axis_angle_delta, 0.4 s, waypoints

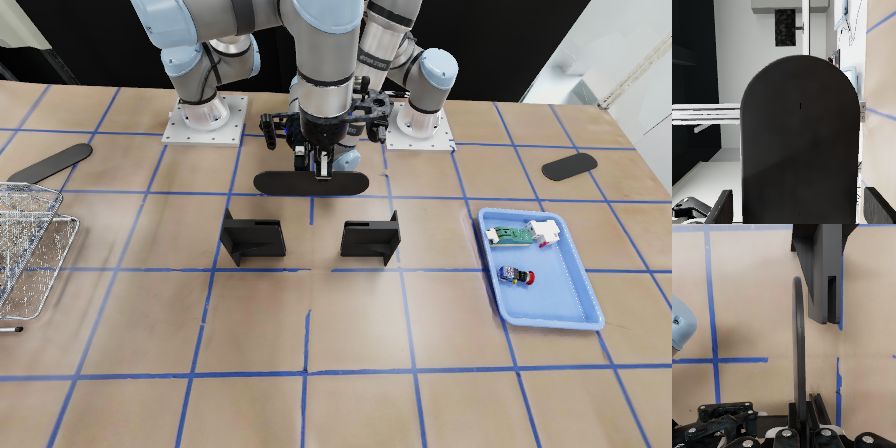R 461 27 277, -1 0 -100, 100 1 -1, 7. L 459 -18 250, 100 1 0, 0 1 -100, 88. Camera 818 20 709, -50 6 -87, 2 100 6

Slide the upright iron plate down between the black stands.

right position: 0.0 0.0 0.0; rotation: 0.45 -0.80 -0.39 0.1; gripper: 0.0
left position: -4.0 1.1 0.0; rotation: -0.95 0.12 0.29 0.1
